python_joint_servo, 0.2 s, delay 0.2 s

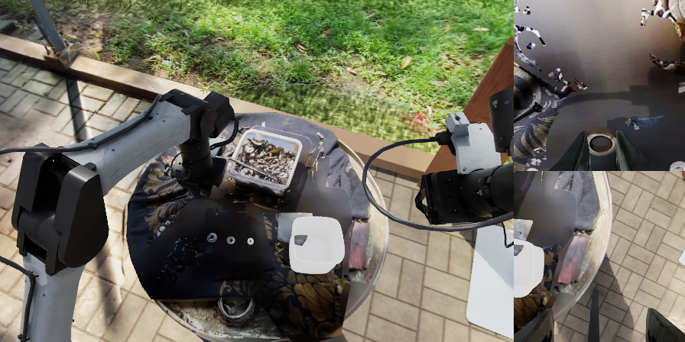R joints 5 76 88 -78 0 -4, 280 -282 258, 41 5 -91, 16 -99 2, 59. L joints -25 130 110 -73 0 -18, 388 124 51, -4 1 -100, -13 -99 -1, 19. Camera 19 -24 696, 55 4 -83, 8 -100 0
right.servo_j([0.091, 1.323, 1.529, -1.355, -0.009, -0.072])
right.gripper.move(0.059)
left.servo_j([-0.443, 2.263, 1.928, -1.276, 0.000, -0.311])
left.gripper.move(0.019)

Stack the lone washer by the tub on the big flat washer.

right.gripper.move(0.060)
left.servo_j([-0.508, 1.940, 1.546, -1.198, -0.004, -0.122])
left.gripper.move(0.012)
